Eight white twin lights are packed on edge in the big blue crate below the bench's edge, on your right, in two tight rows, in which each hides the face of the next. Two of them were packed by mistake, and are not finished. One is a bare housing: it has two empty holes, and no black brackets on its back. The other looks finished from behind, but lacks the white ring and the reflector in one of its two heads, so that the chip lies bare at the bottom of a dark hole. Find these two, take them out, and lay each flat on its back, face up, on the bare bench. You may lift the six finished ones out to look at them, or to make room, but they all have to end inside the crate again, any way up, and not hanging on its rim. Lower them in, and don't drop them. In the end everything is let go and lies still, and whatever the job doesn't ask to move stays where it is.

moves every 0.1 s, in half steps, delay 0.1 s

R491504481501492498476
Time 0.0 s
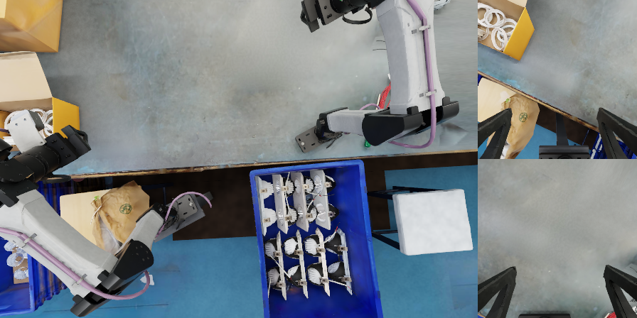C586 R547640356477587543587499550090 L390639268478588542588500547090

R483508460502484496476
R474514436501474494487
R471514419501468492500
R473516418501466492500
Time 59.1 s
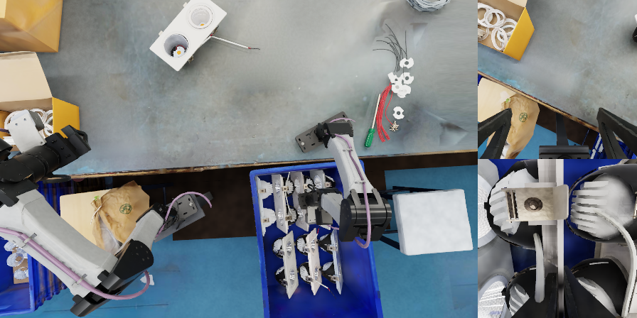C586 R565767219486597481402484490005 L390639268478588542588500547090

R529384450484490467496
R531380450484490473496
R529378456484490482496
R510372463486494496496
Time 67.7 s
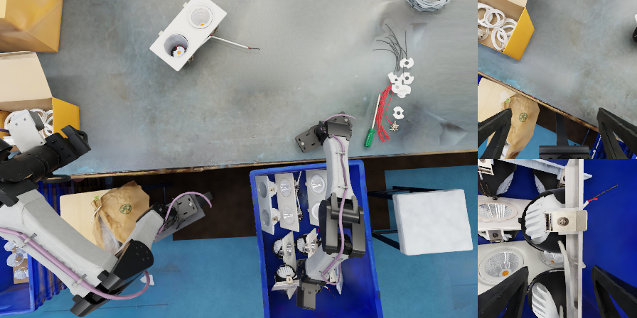C586 R564740148529587460509455411065 L390639268478588542588500547090

R448468547499556508500
R450496559504560506500
R447500560504564506500
R441490553501564507500
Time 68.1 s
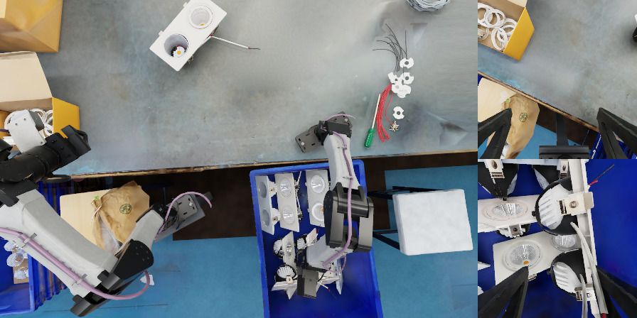C586 R561738158520588457490458410065 L390639268478588542588500547090

R438480547496566509500
R436478546495566511500
R438484551496566509500
R438490555498566510500
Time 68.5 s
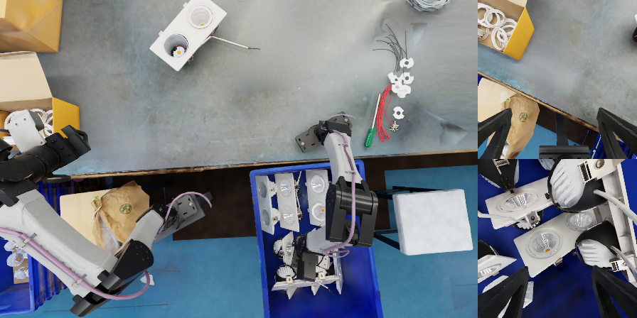C586 R556741169508589456467461414065 L390639268478588542588500547090

R438492560498566510500
R439492563498568510500
R441492563495566511500
R441490563495566511500
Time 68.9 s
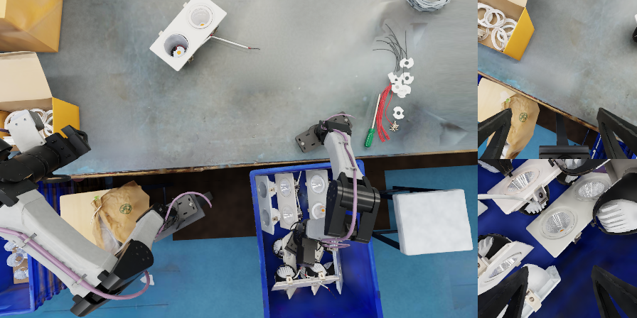C586 R551745180496591459445464425065 L390639268478588542588500547090

R440492565495566511500
R441490568494568513500
R442490571492568512500
R445490574494566513500
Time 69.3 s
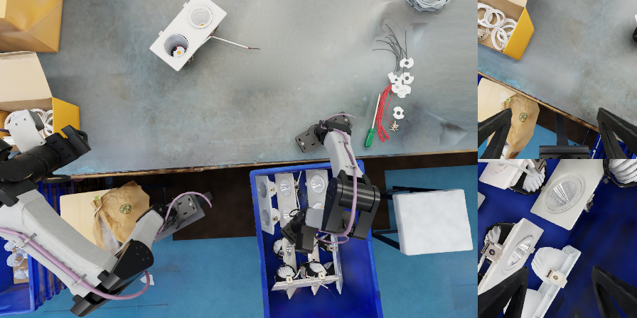C586 R546749192485592463427465442065 L390639268478588542588500547090

R445490570492564512500
R448486562492558512500
R454484549492550512500
R456488539494542513500
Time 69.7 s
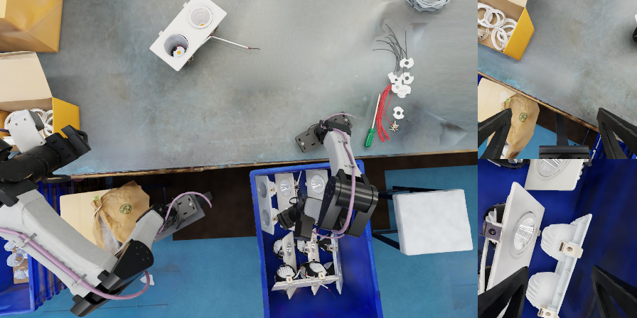C586 R542751204476592469414465462065 L390639268478588542588500547090

R458490530493536515500
R462496527496530514500
R465502530499526513500
R469506534503522512500
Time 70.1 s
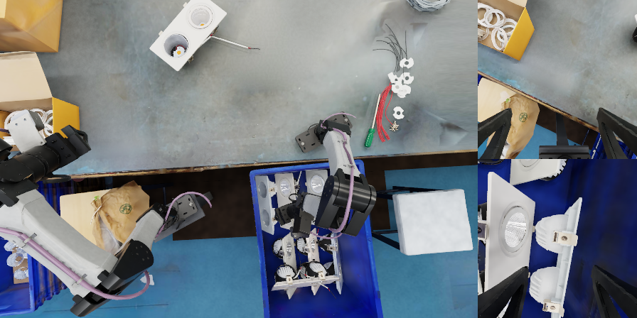C586 R539751206471590469411463475065 L390639268478588542588500547090

R471510540506520511500
R473510541507520510500
R474508539507518510500
R477506538507518510500
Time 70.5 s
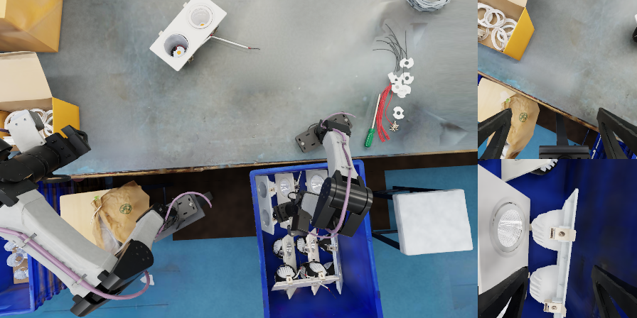C586 R537753208469590470409462480065 L390639268478588542588500547090

R478504534506514511500
R482502531506512511500
R481500529507512510500
R481498527507510510500
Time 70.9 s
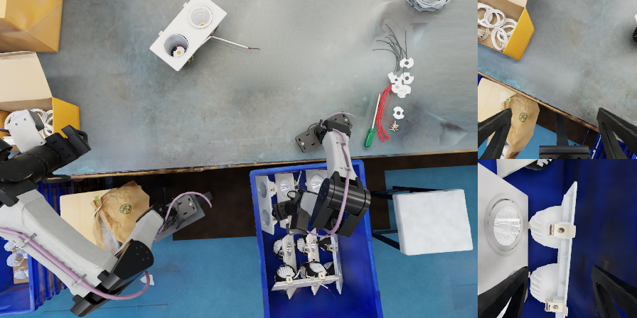C586 R537754209468590470409462483065 L390639268478588542588500547090

R481498527507510510500
R482498525507510510500
R484498526507510510500
R484498526507510510500
R484498526507510510500
R484498526507508510500
R484498526507508510500
R484498526507508510500
R483498528507508510500
R483498528509508510500
R485498524507508510500
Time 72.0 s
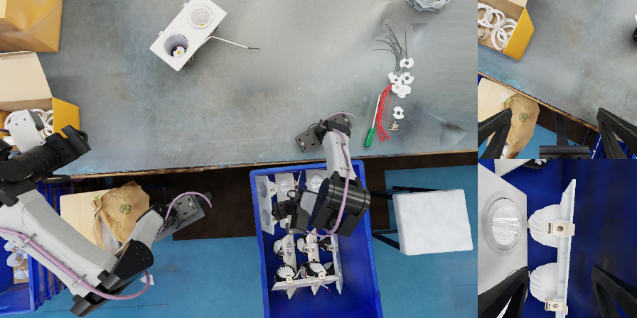C586 R536754210467590471409462484065 L390639268478588542588500547090

R486498518505508509500
R488498517506506507500
R488498517506506507500
R488498517506506507500
R488498517506506507500
R488498517506506507500
R488498517506506507500
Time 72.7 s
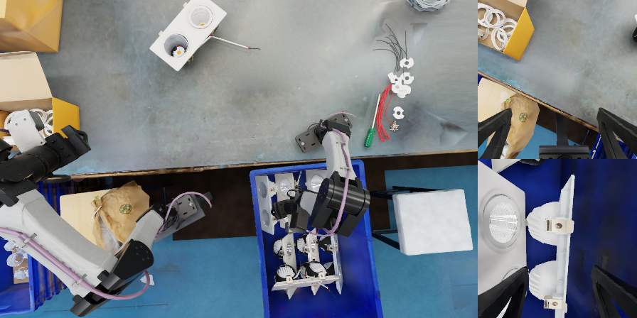C586 R536754210466590472409461484065 L390639268478588542588500547090

R491498516504506506500
R494500513505504504500
R498500510
R499500506
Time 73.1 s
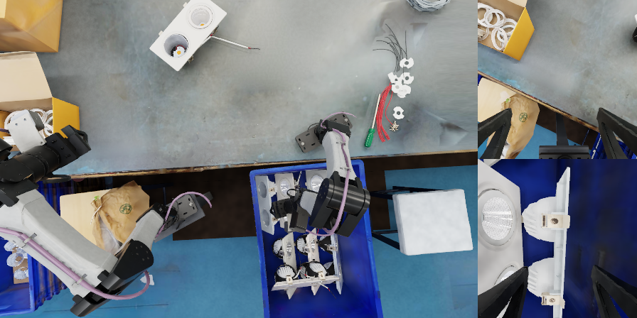C586 R535753212463589474410459485065 L390639268478588542588500547090

R500500504
R500500504
R485526509503504497481
R474546515504508495481
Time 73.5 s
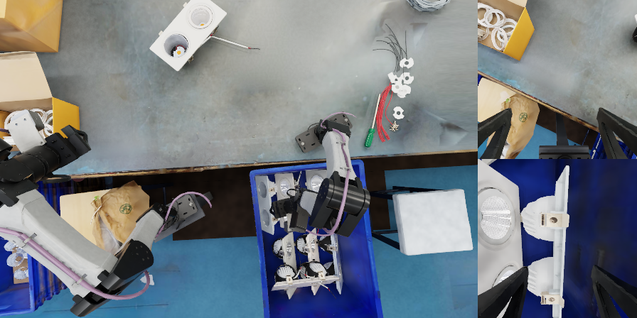C586 R534754212463589474410458486061 L390639268478588542588500547090

R465560515504508495489
R478540505
R484528493497500497500
R487524485495498498500
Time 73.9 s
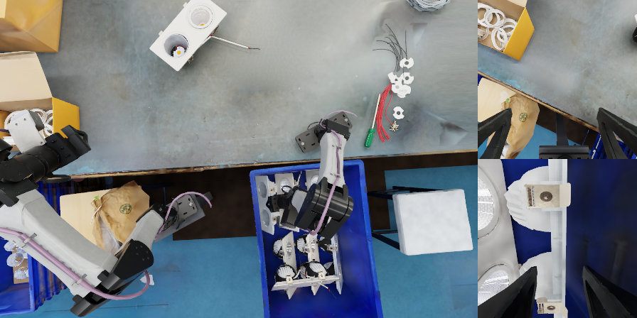C586 R529762217463591481409460490046 L390639268478588542588500547090

R484528486
R487526494497498497500
R494522495
R493516490497496497500
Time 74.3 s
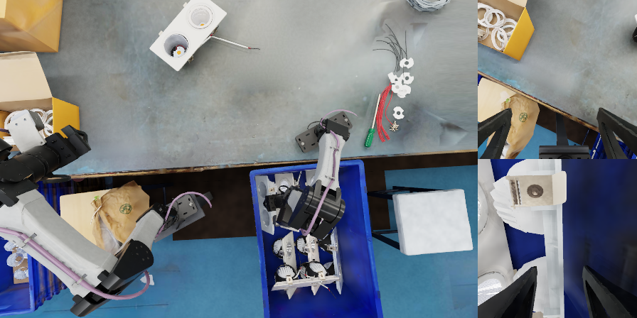C586 R526766217462591482408461493046 L390639268478588542588500547090

R494516489497496497500
R495516491
R494518493
R498514495500496496500
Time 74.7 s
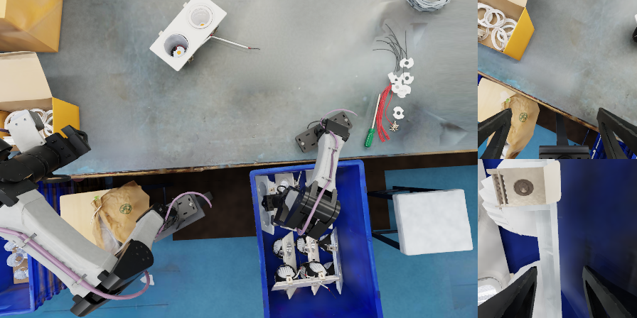C586 R525768217463591482408461494046 L390639268478588542588500547090

R501510494499496497500
R504504491499494497500
R507504494499494497500
R507504494500494496500
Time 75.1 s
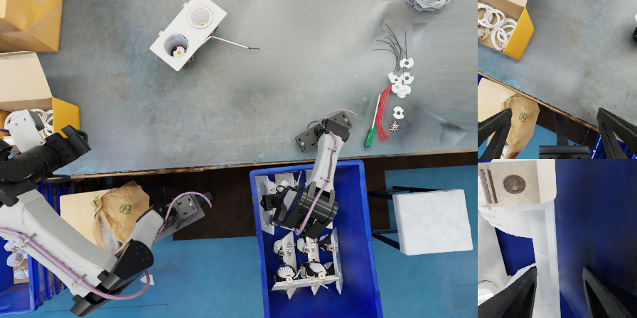C586 R524769217463591482408461494046 L390639268478588542588500547090

R507504494500494496500
R507504494500494496500
R507504494499494497500
R506504496499494497500
R506504496
R506504496
R504502495
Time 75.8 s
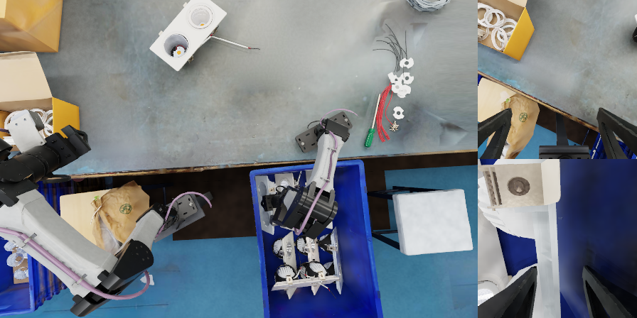C586 R524769216463591481408462493046 L390639268478588542588500547090

R504502495
R504502495
R504502495
R504502495
R503502497
R502502496
R501502498500500500460
R501500498500500500460
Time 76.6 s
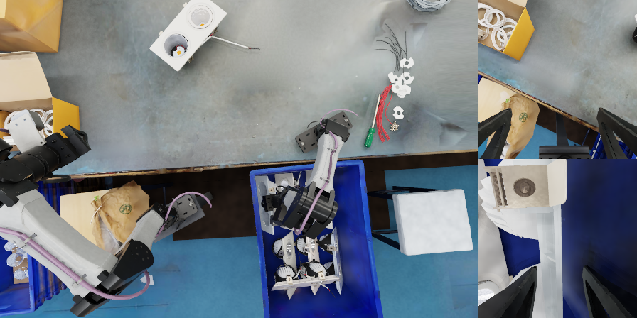C586 R524770216464591481408462492036 L390639268478588542588500547090

R501500498500500500474
R500500500500500500494
R500500500500500500495
R500500500500500500495
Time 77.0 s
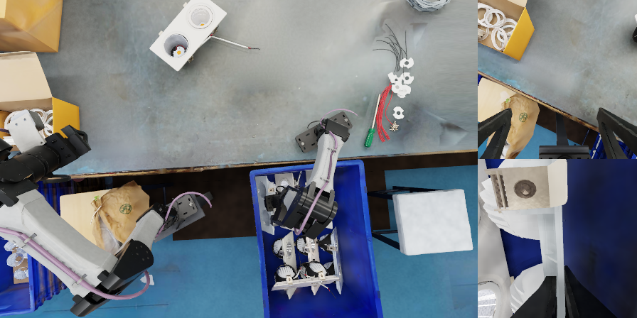C586 R525770216465592480408463492005 L390639268478588542588500547090

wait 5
R500486496499500497495
R500472491497500497495
R498442484495500491495
R497414477492500488495
R503388469491500481495
R505376460488498477495
R508372467488500482495
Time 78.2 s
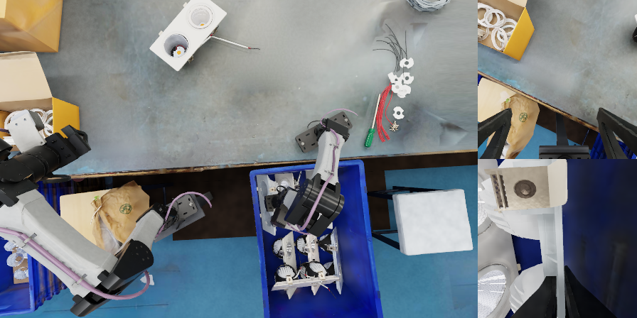C586 R526761216472594481405470492005 L390639268478588542588500547090

R517372481493500486495
R526374496497500492495
R530374502499500493495
R522408499
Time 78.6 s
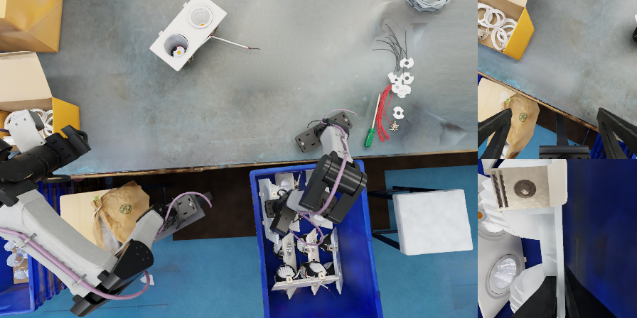C586 R527742214477595479404475492005 L390639268478588542588500547090

R517442492
R510472491
R508480493
R503478484492502499495
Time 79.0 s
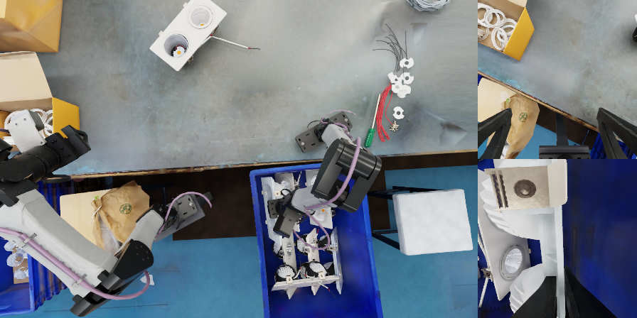C586 R529736215479596481403477491005 L390639268478588542588500547090

R501476478491502500495
R501476478488502501495
R499476478488502501495
R499474478488502501495
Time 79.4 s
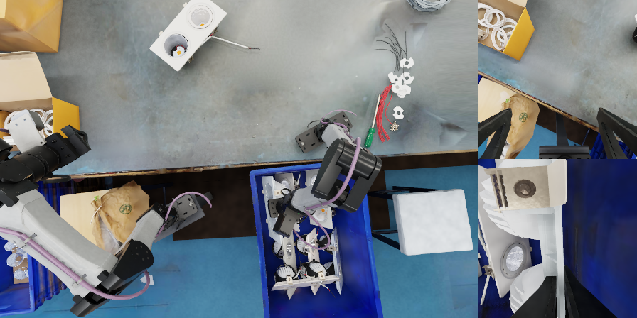C586 R529736216479596482403477491005 L390639268478588542588500547090

R498474475488502501495
R498474475488502501495
R498474475488502501495
R498474475488502501495
R498474475488502501495
R498474475488502501495
R497476477490502502495
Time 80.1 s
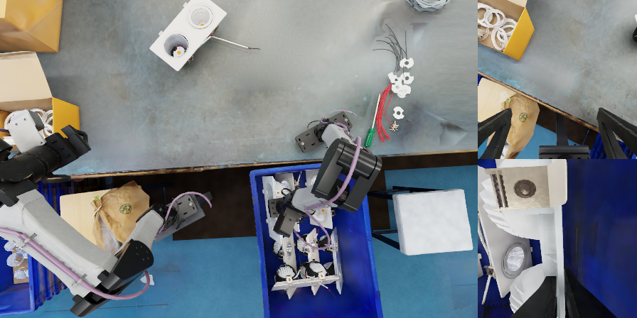C586 R529736216479596481403477492005 L390639268478588542588500547090

R497482483492500503495
R497490488
R498492490
R496490489
R496490489
R496492489
R496492489
R496492489
R496490489
R500470485496500505495
R504448482497498507495
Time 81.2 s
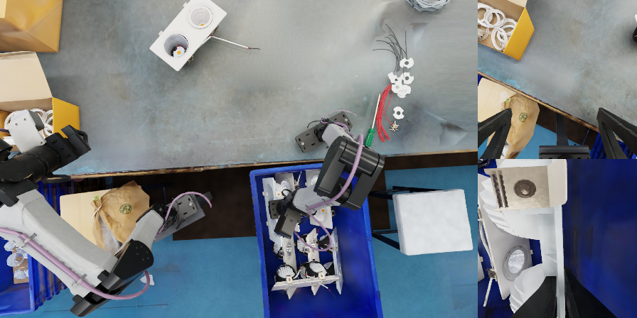C586 R529734214479596479403477493005 L390639268478588542588500547090

R510410472495498520495
R516384465495498531495
R515368467493500541495
R511362474493504545495
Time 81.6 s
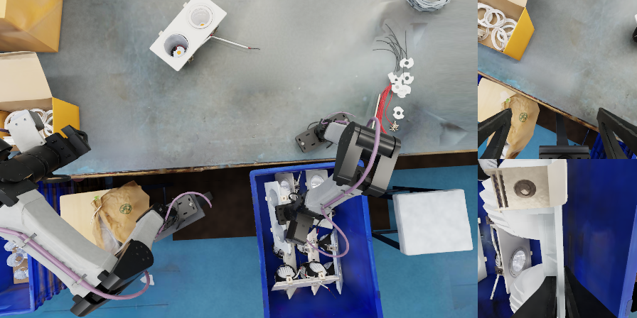C586 R534721210473593474405470489005 L390639268478588542588500547090

R495360496491512549495
R484358511492518553495
R461358533491524555495
R445356545489528559495
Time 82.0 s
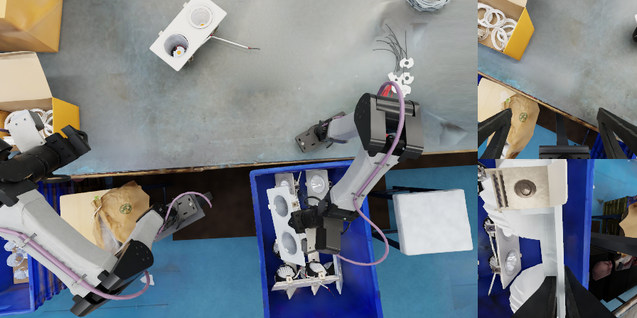C586 R539702208457585468413452490005 L390639268478588542588500547090

R422364562490534557495
R412372575492538558495
R411396581497538551495
R412418583501538547495
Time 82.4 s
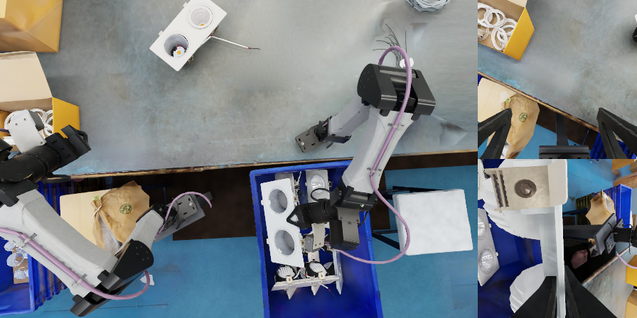C586 R533683215438572468424436502005 L390639268478588542588500547090

R414432584505536544495
R419440584507536543495
R421438583508536541495
R422436581507536543495
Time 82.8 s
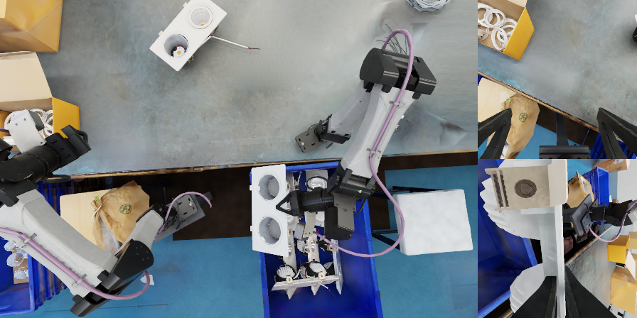C586 R523676226426564478433427511005 L390639268478588542588500547090

R421436583510538542495
R420438585510540542495
R423438579510538542495
R421438579509540543495
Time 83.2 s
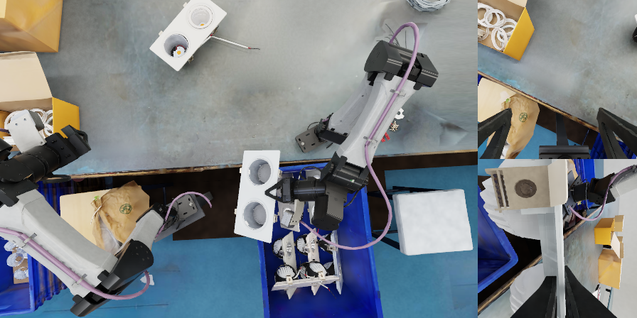C586 R515672238418557491443420516005 L390639268478588542588500547090

R419436578511542544495
R427438566509540543495
R423438564509542543495
R417440564511544544495
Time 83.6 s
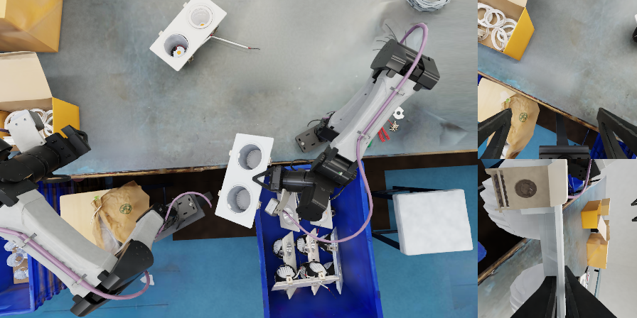C586 R505669248412548506454413519005 L390639268478588542588500547090

R427446555511540540495
R424448553513542539495
R420448552513542539495
R410452554511546540495
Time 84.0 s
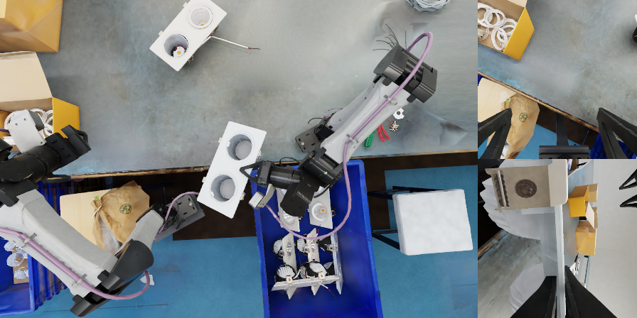C586 R495668254410539520464408519005 L390639268478588542588500547090

R408450558511548540495
R410446554510546542495
R409444551507544543495
R406438552505542544495
